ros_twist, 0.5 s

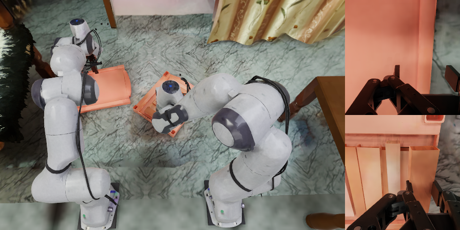R 384 4 81, 9 15 -98, -81 59 1, 32. L 746 403 64, -2 3 -100, 98 19 -1, 70. Camera -129 -30 1114, 46 -3 -89, -3 -100 2

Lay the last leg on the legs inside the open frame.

right_twist: {linear: {x: 0.006, y: -0.005, z: -0.027}, angular: {x: 0.00, y: 0.01, z: 0.01}}
right_gripper: {position: 0.000}
left_twist: {linear: {x: 0.000, y: 0.000, z: -0.028}, angular: {x: 0.00, y: 0.00, z: 0.00}}
left_gripper: {position: 0.070}
